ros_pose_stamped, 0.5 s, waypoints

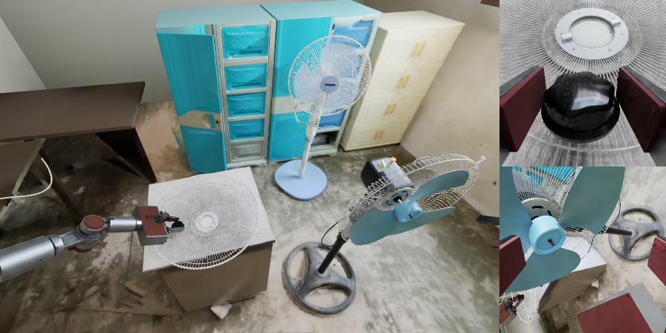R 387 -642 312, 67 30 -69, -44 -59 -68, 84. L 577 290 58, 39 -66 -64, -86 -51 0, 46. Base. Camera 62 3 886, 71 0 -70, -1 -100 0
right_pose: {position: {x: 0.3871, y: -0.6416, z: 0.3119}, orientation: {x: -0.849, y: 0.349, z: -0.274, w: 0.287}}
right_gripper: {position: 0.0840}
left_pose: {position: {x: 0.5767, y: 0.2904, z: 0.0575}, orientation: {x: 0.786, y: -0.450, z: 0.369, w: 0.209}}
left_gripper: {position: 0.0465}
base: {forward: 0.0000, left: 0.0000, turn_left: 0.000}

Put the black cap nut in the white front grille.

right_pose: {position: {x: 0.3869, y: -0.6418, z: 0.3119}, orientation: {x: -0.849, y: 0.350, z: -0.274, w: 0.287}}
left_pose: {position: {x: 0.5767, y: 0.2823, z: 0.0456}, orientation: {x: 0.788, y: -0.449, z: 0.365, w: 0.210}}
left_gripper: {position: 0.0657}
